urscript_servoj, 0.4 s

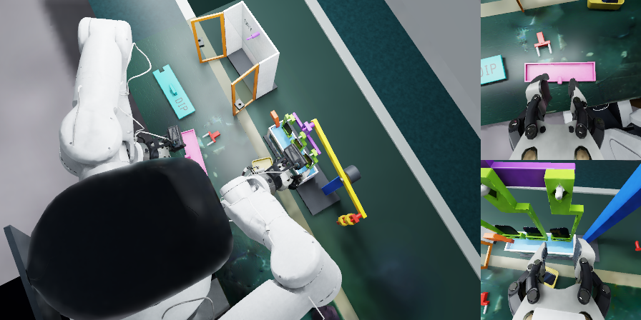R joints 18 -103 -50 -99 105 38 -68, 454 56 165, 87 11 -47, 12 -99 0, 52. L joints 18 -27 75 -132 -24 47 73, 146 277 64, 70 -11 -70, -15 -99 0, 34. Camera 187 -75 1213, 10 21 -97, 90 -45 0
servoj([0.3176, -1.7909, -0.8651, -1.7220, 1.8314, 0.6659, -1.1826]) # right
rq_move(146) # right
servoj([0.3141, -0.4671, 1.3093, -2.2996, -0.4103, 0.8146, 1.2665]) # left
rq_move(182) # left

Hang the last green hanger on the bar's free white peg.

servoj([0.3264, -1.7884, -0.8717, -1.6860, 1.8041, 0.6703, -1.1312]) # right
rq_move(145) # right
rq_move(179) # left
